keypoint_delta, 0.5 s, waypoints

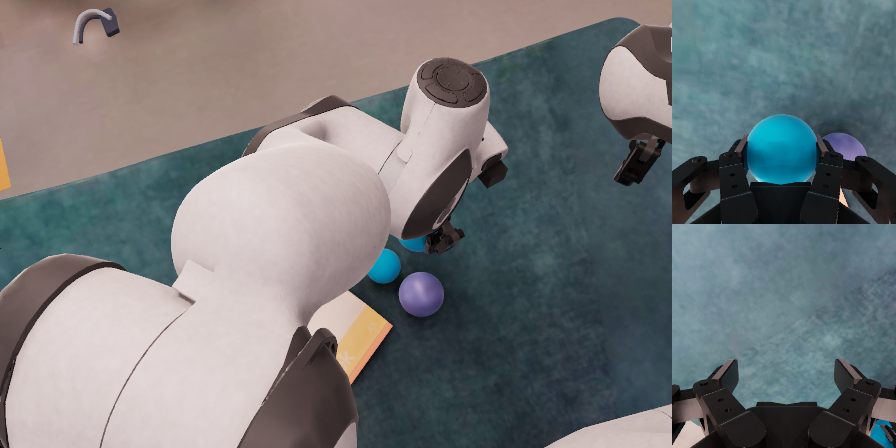R 375 786 471, 0 100 0, -48 0 -88, 84. L 114 905 420, 1 100 -1, 52 -1 -85, 50. Camera 988, 0 90 43, 100 0 0

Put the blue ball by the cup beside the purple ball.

R500500500 L510528500480500536522499468
